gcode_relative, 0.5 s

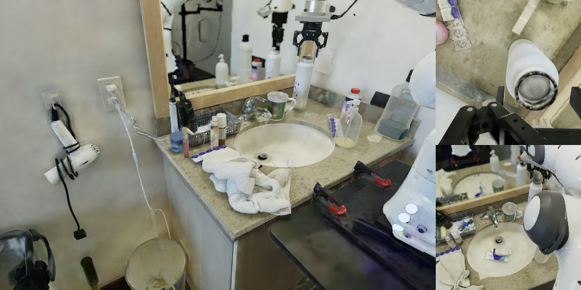R 679 -349 255, -2 0 -100, 86 51 -2, 75. Camera -100 629 505, 72 -46 -52, -54 -84 1

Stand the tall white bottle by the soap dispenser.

G91 G1 X-0.1 Y-0.4 Z-12.7 A0.0 B0.0 C0.0 S74.8
